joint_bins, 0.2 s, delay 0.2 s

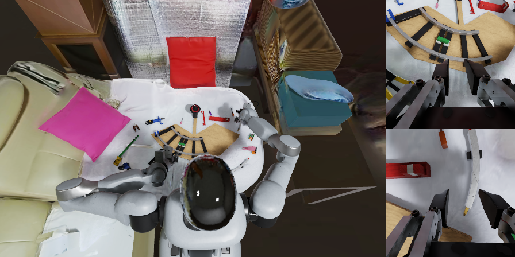R joints 2 54 -61 52 113 -35 27, 669 -320 78, 37 -3 -93, -16 -99 -3, 43. L joints 20 -21 52 -141 -97 4 -58, 361 135 255, 62 -25 -74, -11 -97 23, 24. Camera -80 34 1396, 47 -1 -88, -2 -100 -1

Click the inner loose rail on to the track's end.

129 131 127 122 131 127 129 113 128 128 128 128 128 128 128 63
